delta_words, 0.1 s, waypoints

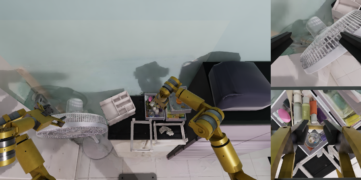R 194 1145 518, 7 97 22, 75 10 -65, 31. L -407 835 339, 0 84 53, 80 32 -50, 91. Camera 1273, 1 87 50, 100 -1 0

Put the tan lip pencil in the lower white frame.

R up 8 ccw 1 close 4 L left 1 tipaway 0
